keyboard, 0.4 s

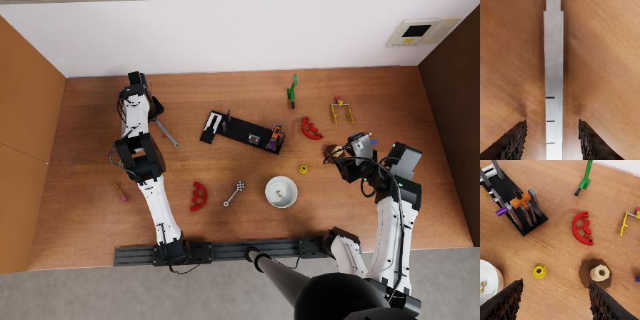R 317 730 257, -34 67 65, 88 0 47, 50. L -361 931 498, -16 96 21, 76 -2 66, 39. Camera 949, 0 95 31, 100 0 0

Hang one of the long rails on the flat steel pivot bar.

L> r1 w1 x39
